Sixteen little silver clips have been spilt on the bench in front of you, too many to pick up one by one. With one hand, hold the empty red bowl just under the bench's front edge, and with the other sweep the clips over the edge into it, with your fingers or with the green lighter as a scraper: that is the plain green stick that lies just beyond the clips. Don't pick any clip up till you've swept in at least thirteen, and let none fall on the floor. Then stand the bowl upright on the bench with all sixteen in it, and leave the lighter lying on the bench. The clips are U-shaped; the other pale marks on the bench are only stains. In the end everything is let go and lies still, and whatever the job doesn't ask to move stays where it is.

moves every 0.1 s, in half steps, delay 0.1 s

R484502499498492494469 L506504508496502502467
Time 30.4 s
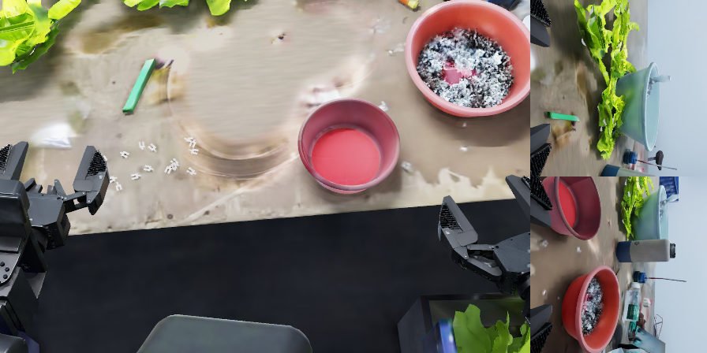C568 R567750352469528591595501532082e579764222 L428749367510528596600498490083e418777248

R470504501497484488469 L511508517492504502467
R454506500495474484472 L521508529488508503471
R446508497493470482483e577458522 L524510535486510503482e478482579
R446508497493472480495e581454530 L528508539486510503495e464474580
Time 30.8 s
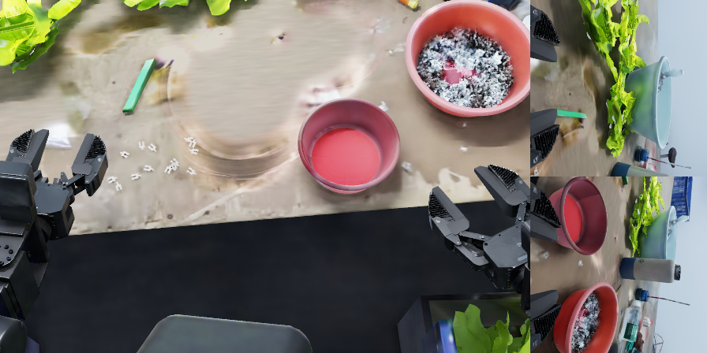C568 R558750352458535584587491548052e588759226 L432753372514537592599498486051e415774258

R448510500493472480500 L522512539484510507500
R446510499491470480500 L524512539482512507500
R444506499493470480500 L526512539482512505500
R446504499495470482500 L524514539482510505500
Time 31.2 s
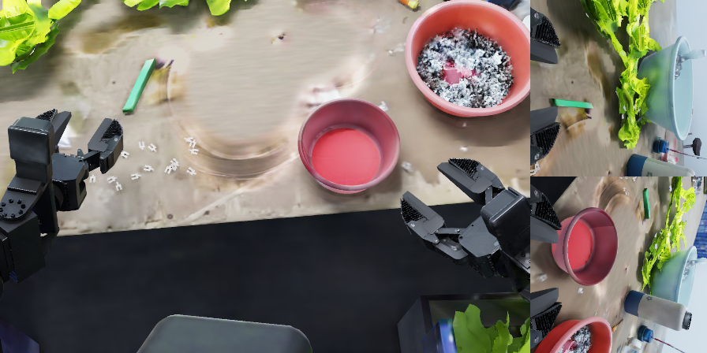C568 R547752352448546572573482565052e603750236 L437756379519549585598500479050e407767273

R446506497493470482500 L526514539482510505500
R446506499493470480500e556434579 L526516539482512505500
R448504500493472480500e550428578 L524514537484512505500e475448555
R472504503497484488500 L513508523490506506500
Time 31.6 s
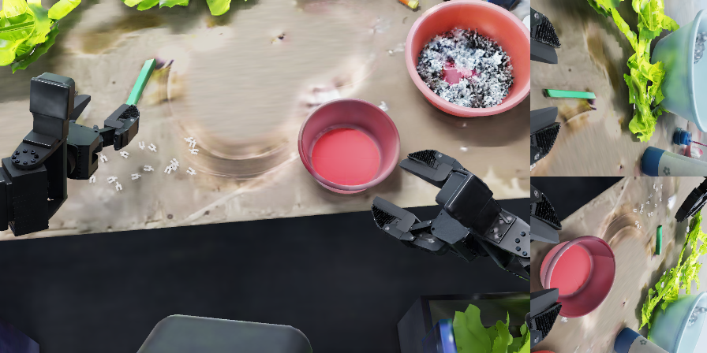C568 R536753351441557557554476580052e613739250 L442760387524560576596499471050e402758284

R478504503496486492500 L511506521492504504500
R472504501496484490500 L515508519490506504500e479462525
R472502501496484490500 L515506519492506504500e471458523
R478502501496488492500 L503506516494504504500
